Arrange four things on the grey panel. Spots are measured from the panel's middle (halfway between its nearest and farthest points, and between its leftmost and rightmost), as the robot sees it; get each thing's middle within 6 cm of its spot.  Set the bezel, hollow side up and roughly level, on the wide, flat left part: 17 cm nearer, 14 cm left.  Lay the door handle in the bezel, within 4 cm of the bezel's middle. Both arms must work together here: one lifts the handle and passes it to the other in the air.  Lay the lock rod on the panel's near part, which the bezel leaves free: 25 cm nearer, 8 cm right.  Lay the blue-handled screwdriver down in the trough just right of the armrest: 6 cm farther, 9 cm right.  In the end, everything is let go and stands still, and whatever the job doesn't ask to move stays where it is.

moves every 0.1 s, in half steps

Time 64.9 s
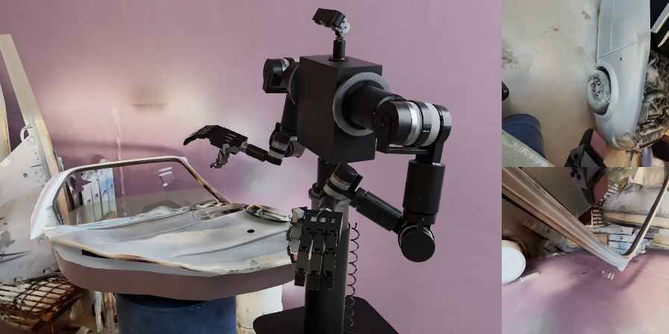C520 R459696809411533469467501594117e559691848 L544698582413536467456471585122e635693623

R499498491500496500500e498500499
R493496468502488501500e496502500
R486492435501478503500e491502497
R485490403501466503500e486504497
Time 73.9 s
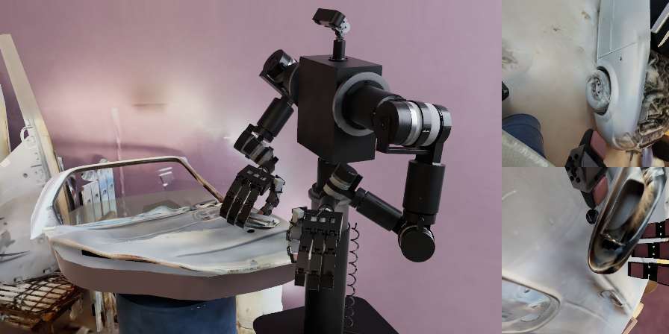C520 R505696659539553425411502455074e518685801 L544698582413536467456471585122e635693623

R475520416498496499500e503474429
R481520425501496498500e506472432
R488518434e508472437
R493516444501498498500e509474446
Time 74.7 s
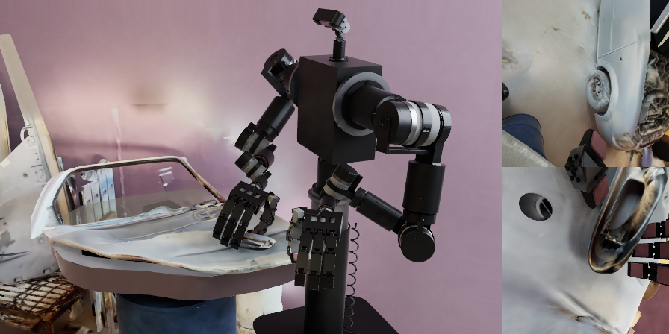C520 R501702638543553427413503452074e520677782 L544698582413536467456471585122e635693623

hold
hold
hold
hold
R500500500500500500536
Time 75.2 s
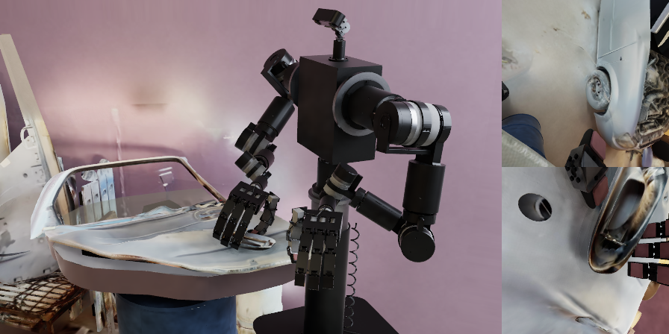C520 R501702638543553427413504452086e520677782 L544698582413536467456471585122e635693623

R500500500500500500536
R500500500500500500511
hold
hold
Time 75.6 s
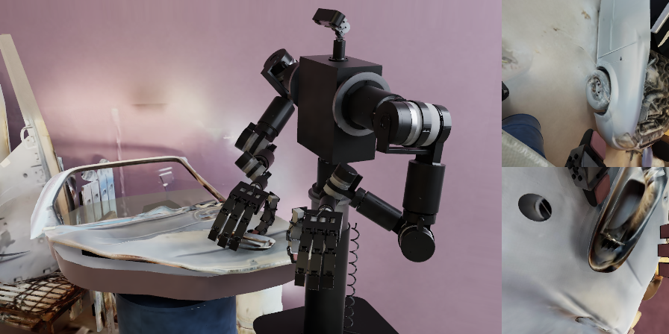C520 R501702638543553427413504452108e520677782 L544698582413536467456471585122e635693623

hold
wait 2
R504496508
R508494514
R507494515
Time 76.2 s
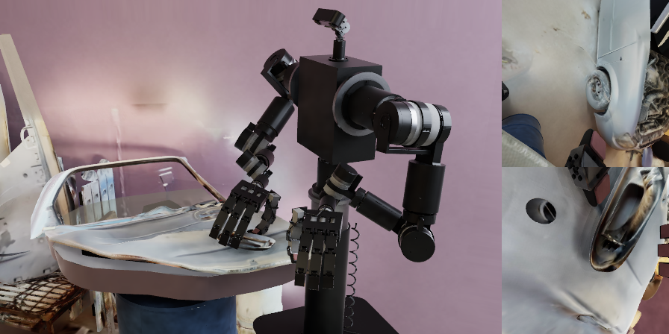C520 R502701639543553427413504452108e519677783 L544698582413536467456471585122e635693623

R506494513
R504498508
R501472503
R500442500
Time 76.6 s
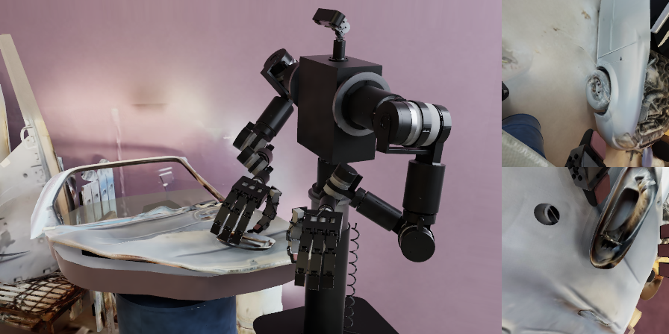C520 R503696641543553427412504452108e517677785 L544698582413536467456471585122e635693623

R498460499
R498490499
hold
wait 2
R500494500496500499500e499502502
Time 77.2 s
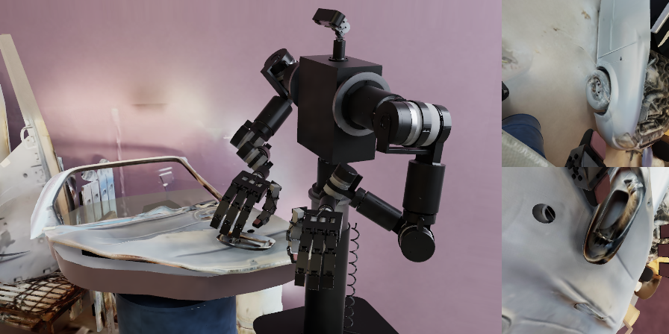C520 R503693641543552426413504452108e514676785 L544698582413536467456471585122e635693623

R498476499489500494500e508506507
R491452501482502491500e519514511
R483432506473504486500e530520517
R470418517467506486500e540526525
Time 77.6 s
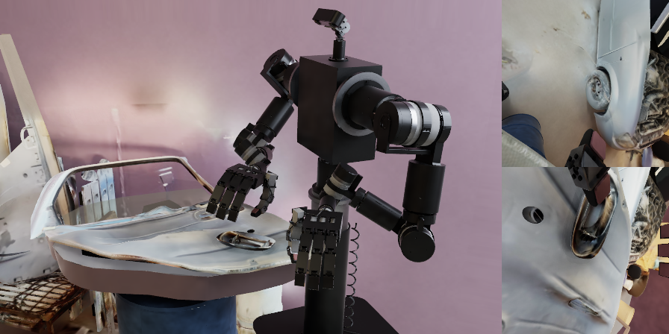C520 R500680641545536418412502452108e519680788 L544698582413536467456471585122e635693623

R453410534463508484500e547528530
R435412555461508485500e548528537
R418422578461510490500e559530541
R406442604468514495500e567528544
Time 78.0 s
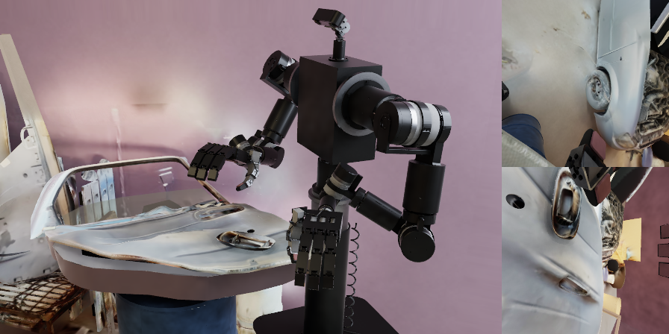C520 R486662655542506409409497458108e531685795 L544698582413536467456471585122e635693623

R400470625475514497500e569526549
R402502643485514501500e569522551
R411536659496514500500e572518554
R425568668506512500500e571512556
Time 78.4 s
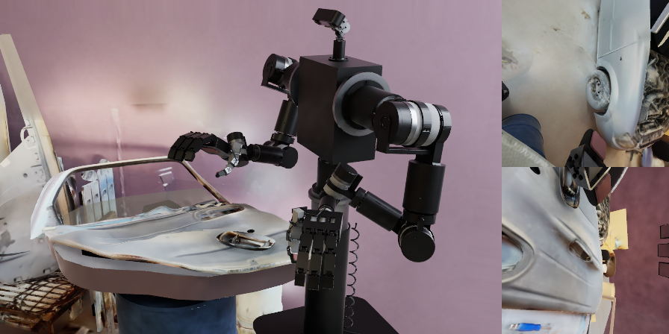C520 R467664686534497406406494466108e545690806 L544698582413536467456471585122e635693623

R441596672517510500500e567508557
R458616676525510496500e565504556
R475626676531508490500e561500554
R492628672535506485500e556496550
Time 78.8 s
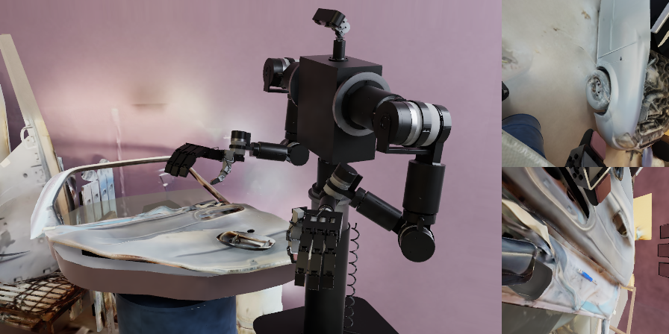C520 R460688724530514406405505471108e558690818 L544698582413536467456471585122e635693623

R504622663533506485500e549494546
R513608650532506484500e544492542
R519588627527506484500e536492535
R517562594519506488500e527494525
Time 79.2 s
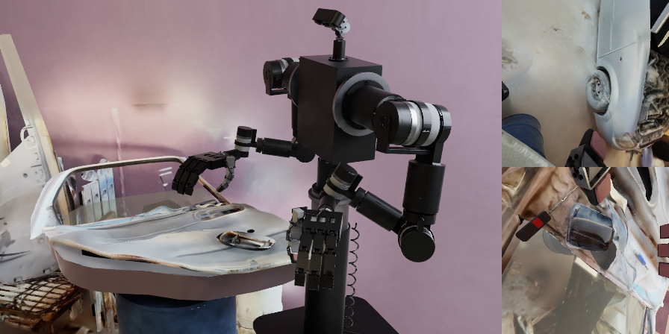C520 R463709753529531409405522477108e567689826 L544698582413536467456471585122e635693623

R512534555512504492500e514496514
R505512521e504498506
R500502504
hold
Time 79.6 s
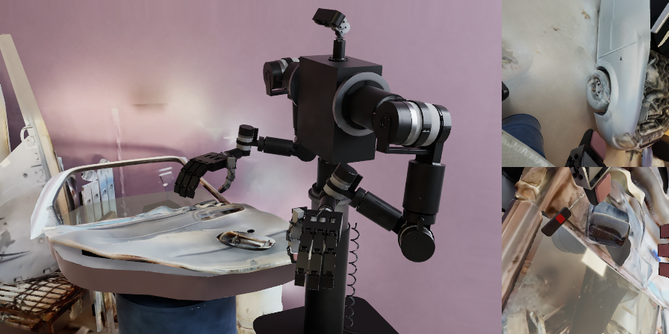C520 R464712757528533410405525479108e568689827 L544698582413536467456471585122e635693623

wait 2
R498514499500496500500e490502503
R496544499500490500500e472506507
R494560500497488501500e462508510
R493544502497492501500e469506508
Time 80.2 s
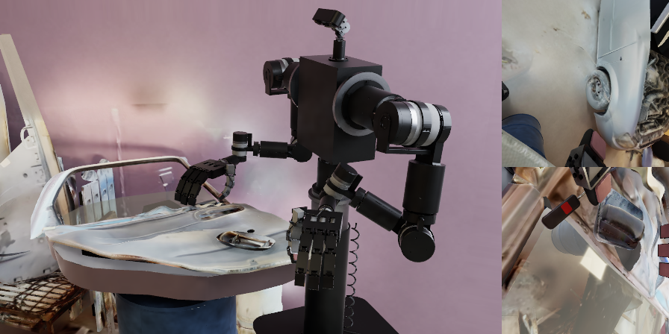C520 R463721757534533412407524473108e563690828 L544698582413536467456471585122e635693623

R495518502e486502503
hold
hold
hold
hold
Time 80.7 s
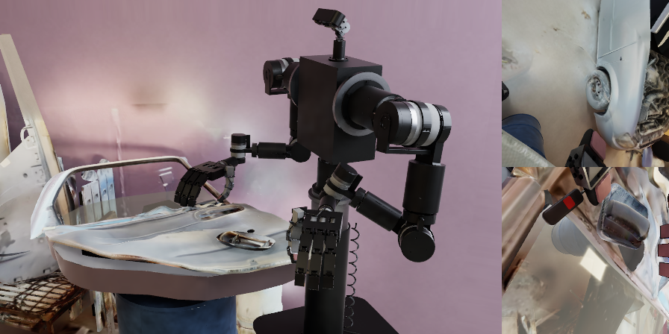C520 R463722757535533412407524472108e562690829 L544698582413536467456471585122e635693623

R500500500500500500468 L500500500500500500477
R500500500500500500468 L500500500500500500477
R500500500
R502502501
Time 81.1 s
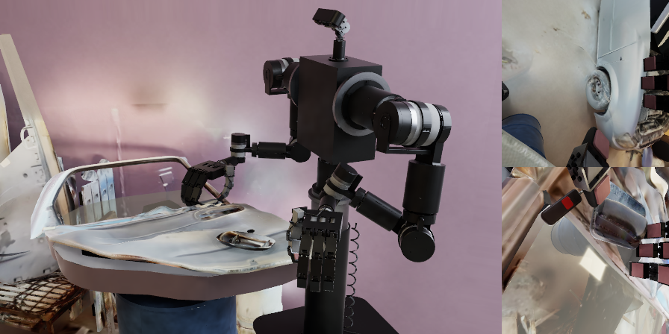C520 R463722757535533412407524472078e562690829 L544698582413536467456471585099e635693623

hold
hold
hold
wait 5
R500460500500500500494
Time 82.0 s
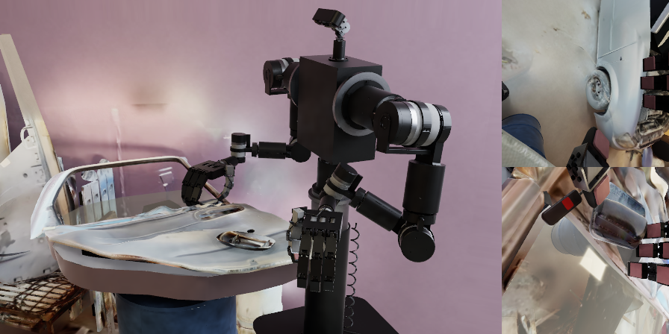C520 R463720757535532412407524472074e562690829 L544698582413536467456471585099e635693623

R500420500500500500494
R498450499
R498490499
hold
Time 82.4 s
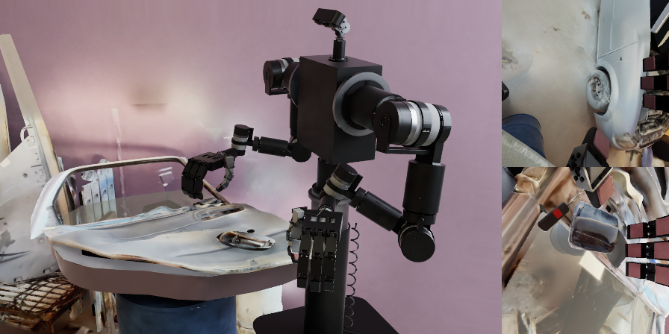C520 R463712757535533412407524472070e563690829 L544698582413536467456471585099e635693623

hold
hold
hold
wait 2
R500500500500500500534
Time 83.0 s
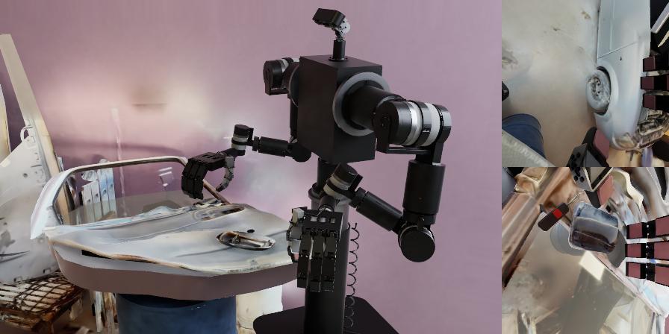C520 R463712757535533412407524472081e563690829 L544698582413536467456471585099e635693623

R500500500500500500534
R500500500500500500511
hold
hold
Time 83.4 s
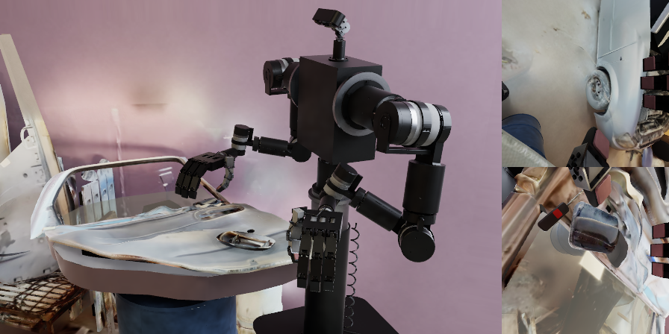C520 R463712757535533412407524472103e562690829 L544698582413536467456471585099e635693623

hold
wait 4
R498512510500496500500e489502502
R496532533497486501500e461506507
R491534548492480504500e443506511
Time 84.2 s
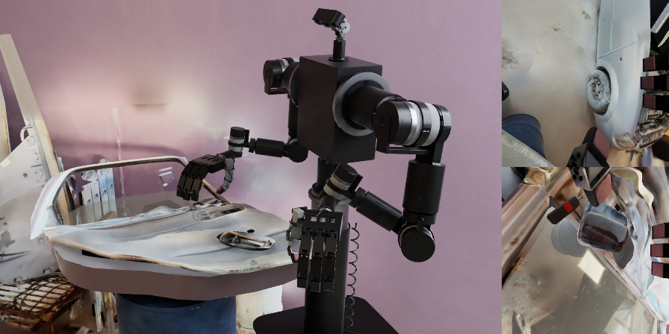C520 R463716761541532415409522465103e558691830 L544698582413536467456471585099e635693623

R489518541490486503500e452504510
R493504519496496500500e480502503
R499500504
hold
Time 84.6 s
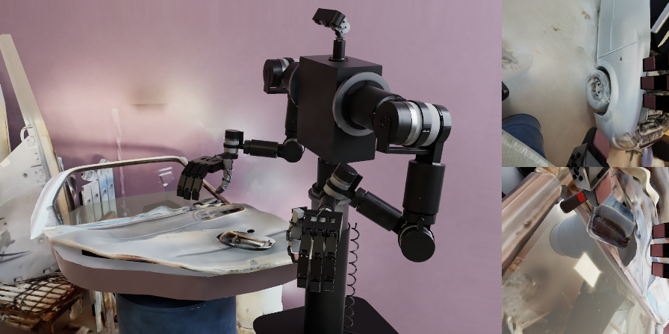C520 R462717765544530415410521461103e553691831 L544698582413536467456471585099e635693623

hold
hold
R499516502e495500496
R499546502e492500488
R500548500498502499500e492500486
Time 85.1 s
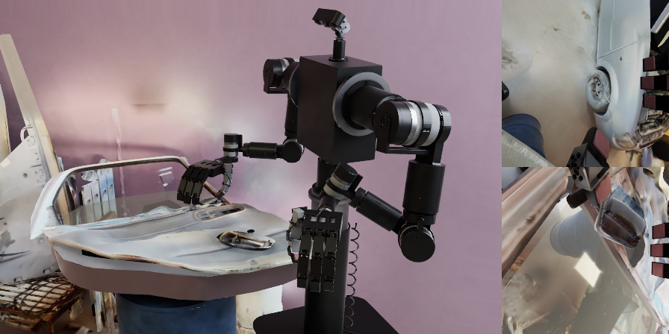C520 R462723766544530415410520461103e553691830 L544698582413536467456471585099e635693623

R501522498e496500492
R503504499
hold
hold
